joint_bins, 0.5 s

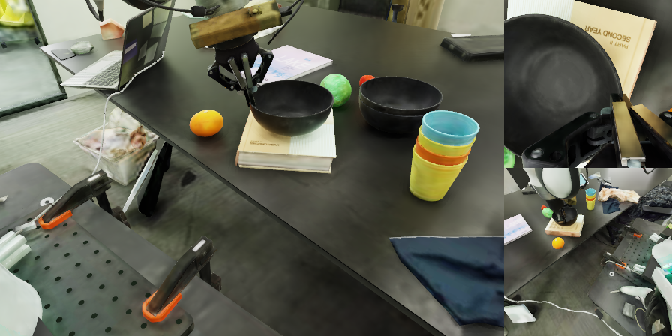R joints 23 26 -10 -131 -24 161 -9, 537 109 107, 15 -15 -98, -69 69 -21, 4. Camera 54 -310 410, 61 53 -60, 64 -77 -3

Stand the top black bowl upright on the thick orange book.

127 128 129 127 126 128 130 0
